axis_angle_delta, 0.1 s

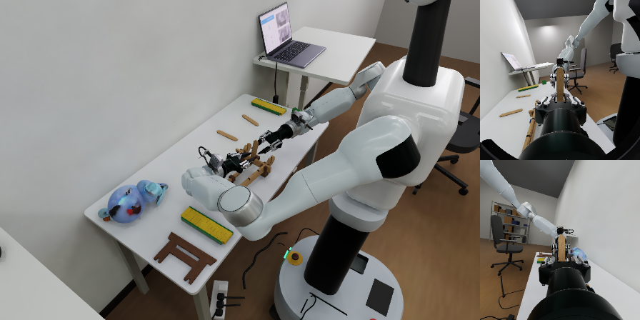R 451 -8 181, 25 97 -2, 95 -24 18, 38. L 459 11 159, -21 -95 -23, -95 25 -18, 23. Camera -2 800 962, 41 -62 -67, -84 -55 0

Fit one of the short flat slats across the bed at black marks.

right position: -0.2 -1.5 -0.2; rotation: -0.65 0.46 -0.61 0.2; gripper: 3.8
left rotation: 0.50 0.59 0.63 0.1; gripper: 0.0
